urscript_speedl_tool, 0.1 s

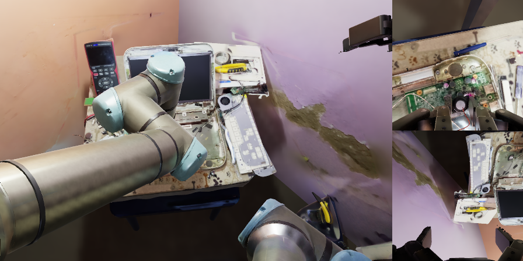R 329 343 354, -10 88 46, -99 -4 -14, 88. L -65 738 303, -13 97 -19, -98 -11 14, 26. Camera 767, 7 89 45, 100 -8 0

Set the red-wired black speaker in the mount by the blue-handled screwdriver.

speedl(in_tool([0.000, 0.000, 0.000, 0.00, 0.00, 0.00]), a=5) # right
rq_move(0) # right
speedl(in_tool([0.010, 0.016, -0.037, 0.00, 0.00, 0.00]), a=5) # left
rq_move(254) # left
